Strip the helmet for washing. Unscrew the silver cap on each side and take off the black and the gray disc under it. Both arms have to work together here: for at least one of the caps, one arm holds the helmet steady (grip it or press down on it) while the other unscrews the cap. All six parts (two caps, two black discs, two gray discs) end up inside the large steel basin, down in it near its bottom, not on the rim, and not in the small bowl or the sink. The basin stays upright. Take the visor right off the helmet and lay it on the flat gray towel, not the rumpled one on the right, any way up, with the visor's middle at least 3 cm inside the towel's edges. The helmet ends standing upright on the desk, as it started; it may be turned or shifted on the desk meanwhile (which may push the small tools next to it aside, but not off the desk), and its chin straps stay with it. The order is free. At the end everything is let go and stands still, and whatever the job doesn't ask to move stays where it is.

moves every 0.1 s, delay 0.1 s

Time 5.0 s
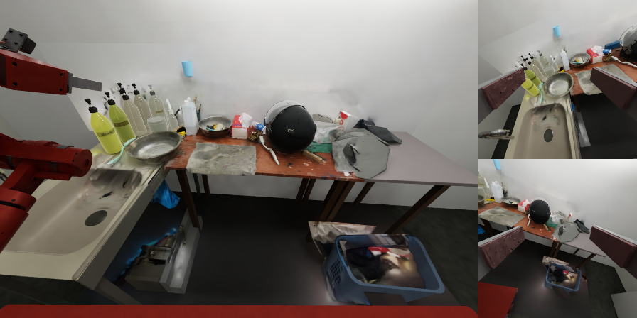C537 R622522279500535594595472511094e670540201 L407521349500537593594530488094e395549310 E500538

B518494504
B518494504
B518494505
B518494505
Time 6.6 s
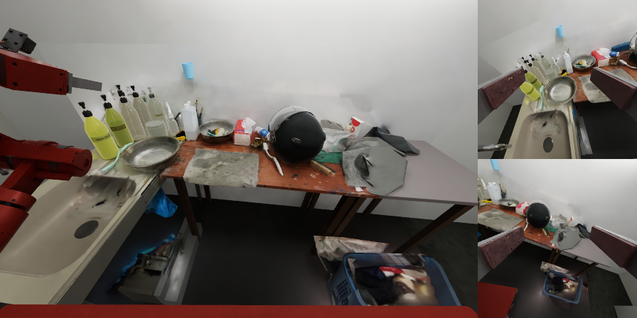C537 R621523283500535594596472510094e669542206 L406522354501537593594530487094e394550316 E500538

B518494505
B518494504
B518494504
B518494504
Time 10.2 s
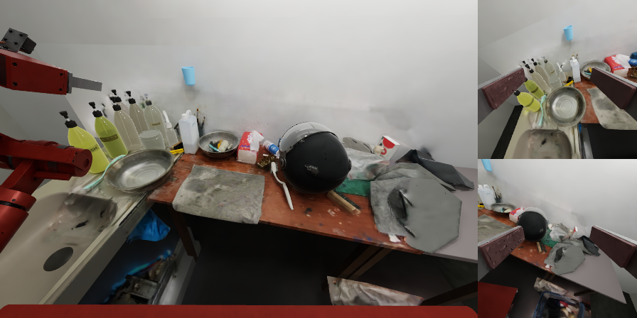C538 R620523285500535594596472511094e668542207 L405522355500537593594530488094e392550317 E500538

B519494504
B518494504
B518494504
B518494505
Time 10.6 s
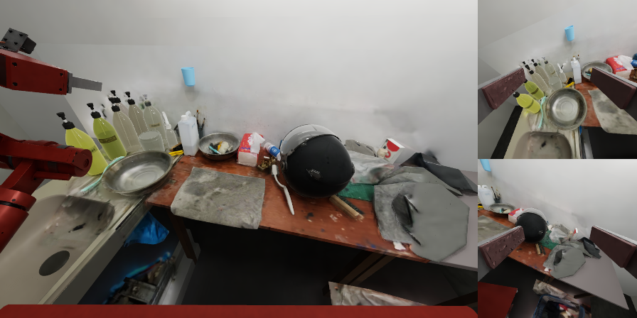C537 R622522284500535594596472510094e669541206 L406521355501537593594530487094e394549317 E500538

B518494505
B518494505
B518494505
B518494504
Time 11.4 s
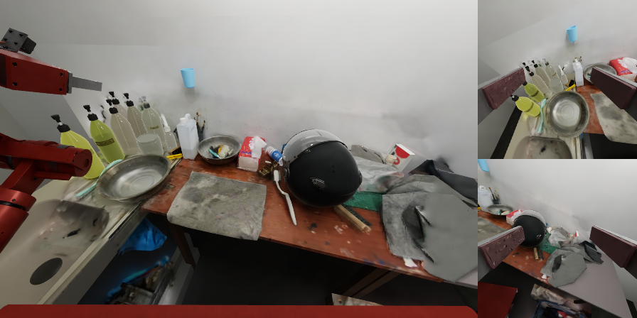C536 R619522284500535594596472510094e666540206 L404520356501537593594530487094e392549317 E500538

B518494505
B518493505
B518493504
B519493504
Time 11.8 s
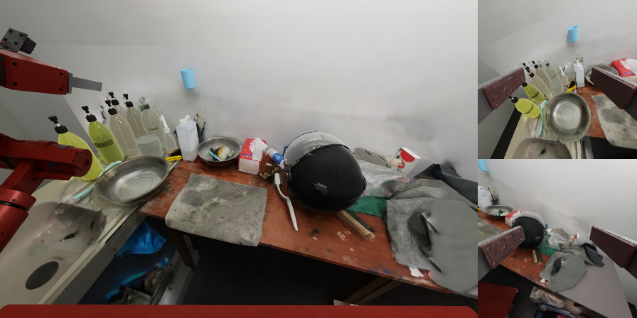C537 R622523284500535594596472510094e670542206 L407522355501537593594530487094e395550316 E500538

B519494504
B519494505
B518494505
B518494505
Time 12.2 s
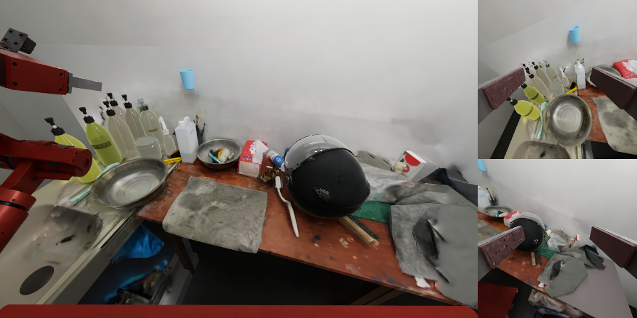C538 R622523284499535594595472512094e670542207 L405522353499537593595530489094e394550314 E500538

B518494505
B513495503
B509497502
hold
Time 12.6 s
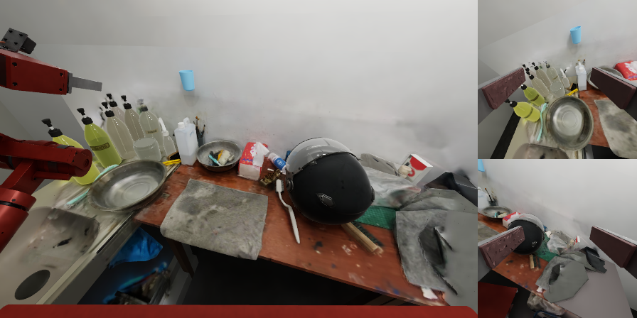C537 R621520286501535594596472510094e668538208 L406519358501537593594530487094e394547319 E500538

hold
hold
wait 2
R501496510501502502500 L509503505500499503500
R501492520501503504500 L517507511501498506500
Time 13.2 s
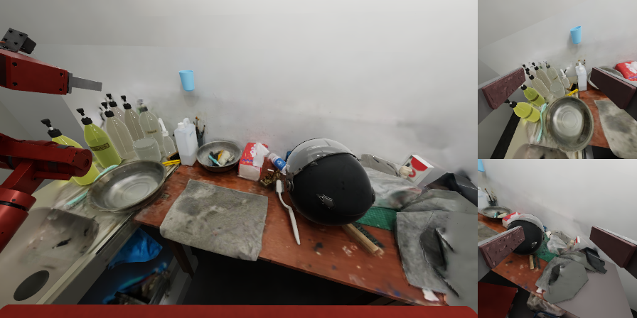C537 R621521283501535594596473509094e668539204 L407521355501537593594531487094e395549316 E500538

R501487533502505507500 L528512518501498509495
R501483544503507509500 L536516522501497512495
R501482552502509510500 L544522523501496513493
R500480556503509511500 L549526522501496514495
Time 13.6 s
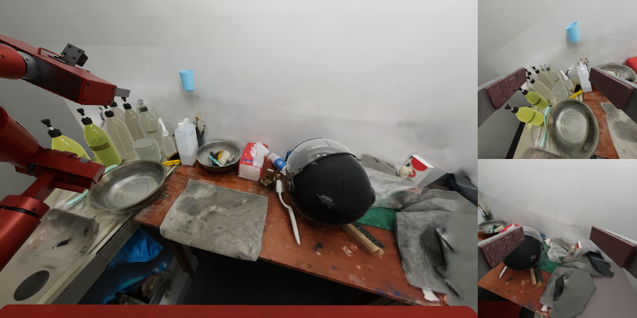C537 R622515299505532595599484500094e665531205 L420526363491535593589545492088e400555317 E500538

R498481559504510512500 L551529517503500514495
R495484560503510513500 L551533512504503514500
R489488559507504494500 L549535508504504513495
R483490559511499475500e472455519 L549537505504504512500
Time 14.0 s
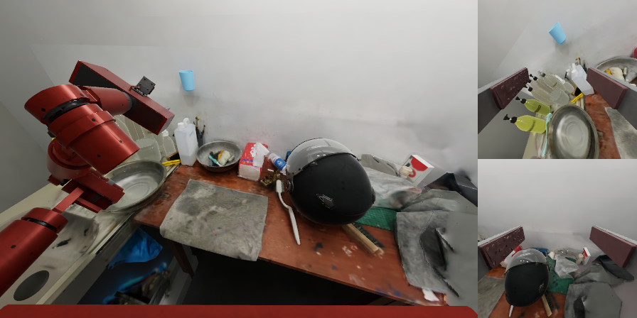C537 R620507324514526596599499486094e656511210 L442539370485527595577563494082e410564316 E500538

R476496556512497468500e464453523 L549537502504504511495
R469500553513497465500 L549537500504504511500
R465507540513486471500 L551537497504509511495e510514496
R463510527512475477500 L551535495504515511500e501513497
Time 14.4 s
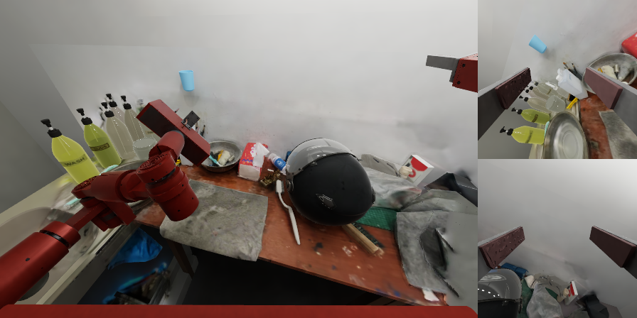C537 R611505346517503598592463485094e643493220 L461554371486520597567574494077e417573314 E500538

R467515514510471483500 L549534494504516510495
R466520506508469486500 L551535491504517510500
R467524499508469485500 L551535490504518511495
R469529495507470483500 L550535490505518511500
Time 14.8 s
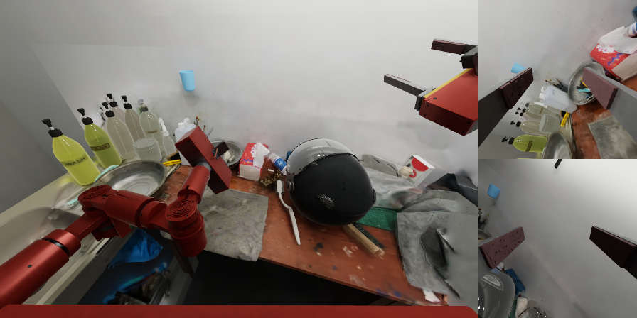C537 R593512353467488593574435518094e660509229 L487571367511512599549586484069e417580312 E500538

R476527494503474474500 L549536489502519513494
R481525494501478466500 L549537489499520515495
R481525493501479464500 L548537489497522518493
R482528492501479463500 L548538489496524521494
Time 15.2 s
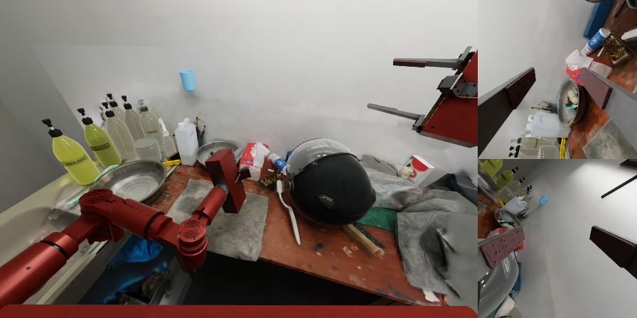C537 R583524350432507573530411536094e662511233 L509587362538516591523594474062e415581312 E500538

R483530491502479463500 L535528490490526508495
R484529491502479464500 L522519490483526495500
R485528492501479464500e458464528 L512512493479524489500
R488529492501479464500e452465529 L509508493476524486500
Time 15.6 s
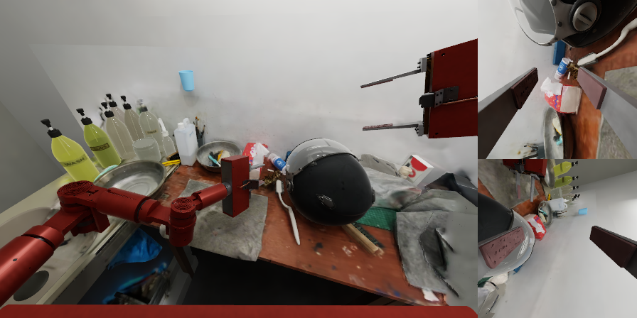C537 R576536347427546550467411533094e650498243 L523598356569533565502588453056e403576314 E500538

R491528493501479464500 L506506493476524484500
R492527494501479463500 L505504492476524484500e480470503
R498532496501481463500 L503503493479521487500
R503536498502482463500 L502500495482518489500
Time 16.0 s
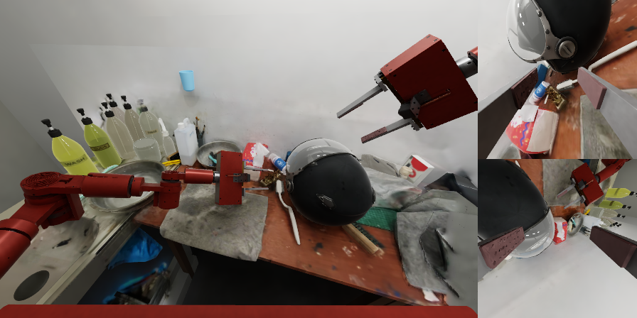C537 R572549344450581531418444512094e629486255 L526602353592531523497566425056e391569314 E500538

R507528500502484468500 L503500496486513491500
R510521502501487473500 L503500495490511493500e524490504
R509516502500490479500 L501501497494507496500e519494502
R507512501500492483500 L501500498496504497500
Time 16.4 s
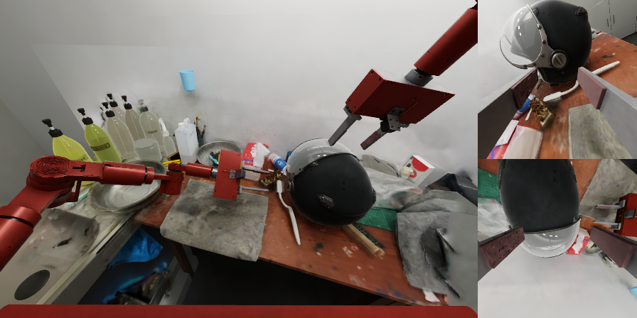C537 R575560344484596525401486491094e611482261 L527602351598521499488551415056e399561316 E500538

R504508501501495489500e478497501 L501501499498502499500
R503505501501497493500
R501502500500499497500
hold
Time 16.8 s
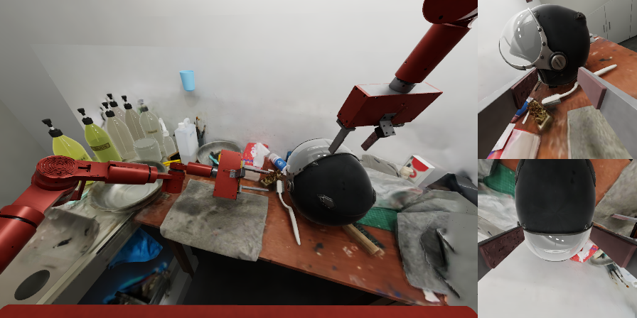C537 R577563344497597525401501484094e603481262 L527602351598520496487549414056e401561317 E500538

hold
hold
L502499499499500499500e502500500
L506499495499501498500e506500500
L510498492499501496500e510500500
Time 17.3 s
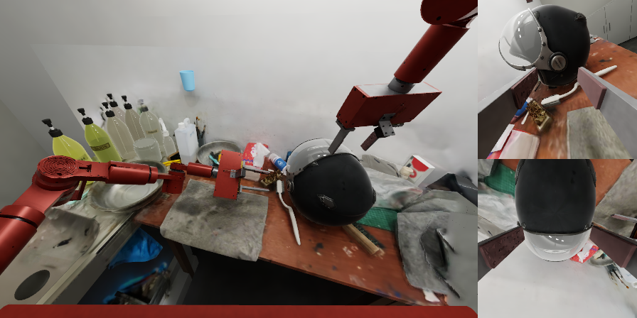C537 R577564344497597525401501484094e602481262 L528602350598519496487548413056e402561317 E500538

L513498491499500494500e513500500
L515499491499500493500e517500500
L516499493498498493500e520500500
L516501496499496493500e520500499
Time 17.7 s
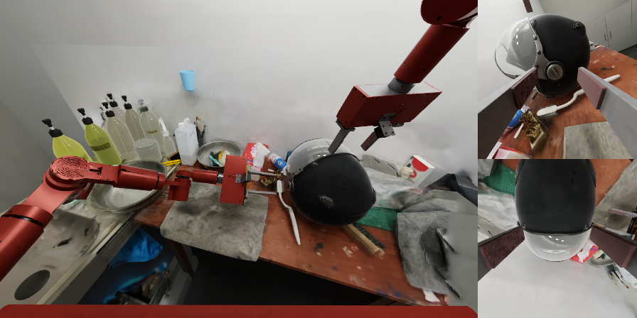C537 R577564344497597525401502484094e602481262 L533602347599510496492548413056e408561317 E500538

L514503499500495494500e520501499
L511505502500495495500e519501498
L508507505500494496500e518501498
L506507506500494497500e515500498
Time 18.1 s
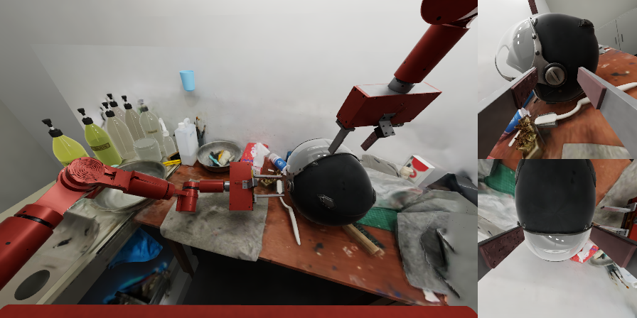C537 R577564344497597525401501484094e602481262 L539603347600501503502549413056e416561316 E500538

L503506505501495498500e511500498
L501503503501497499500e506499499
L501501502e502499500
hold
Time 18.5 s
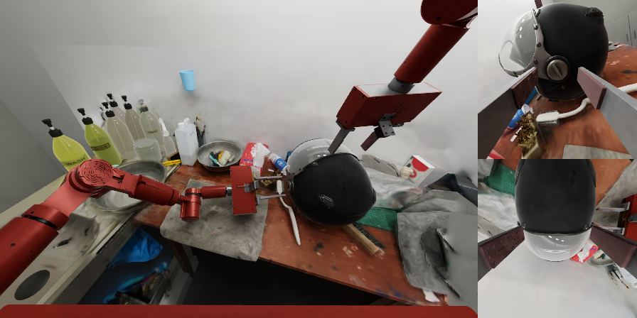C537 R577564344497597525401501484094e602481262 L540606349600498509509549413056e421562315 E500538

hold
hold
hold
R502508498
R504516495500502499500
